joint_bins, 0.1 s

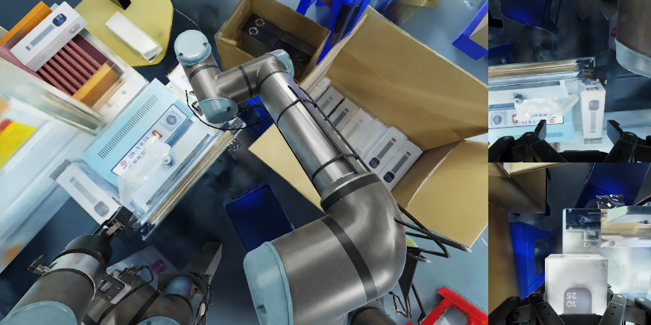R joints 117 -39 62 -113 -90 -25, 645 208 23, 0 0 -100, -79 62 0, 77. L joints 56 -147 136 -82 -65 -80, 258 393 250, 30 32 -90, -73 68 0, 88. Camera 343 73 780, 14 3 -99, 5 -100 -2

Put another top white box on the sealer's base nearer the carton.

128 129 128 127 128 128 179 128 128 128 128 128 128 255
